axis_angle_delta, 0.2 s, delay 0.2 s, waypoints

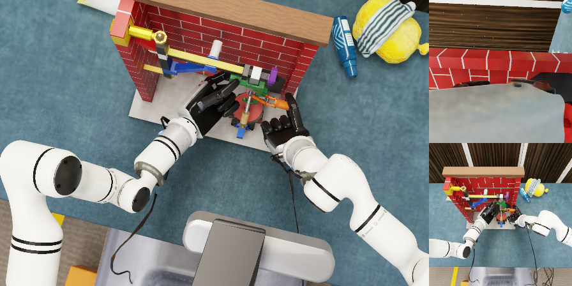R 517 -100 226, 97 23 1, 2 -4 -100, 29, tips -13 75 129, -11 126 134, -17 90 80, -35 89 75, -54 94 72. L 513 4 299, 61 -53 60, 70 -1 -72, 16, tips 20 76 128, 23 116 133, 24 86 78, 40 87 71, 58 93 65. Camera 195 -17 1360, 17 4 -98, 21 -98 0

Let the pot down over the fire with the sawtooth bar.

right position: -0.1 0.0 -0.1; rotation: 0.52 0.85 -0.02 0.5; gripper: 3.5; thumb: 0.0 0.1 0.0; index: 0.0 -0.1 0.0; middle: 0.0 0.0 0.0; little: 0.0 0.0 0.0
left position: 0.2 0.1 -0.4; rotation: -0.61 -0.78 0.16 0.9; gripper: 0.0; thumb: 0.0 0.0 0.0; ring: 0.0 0.0 0.0
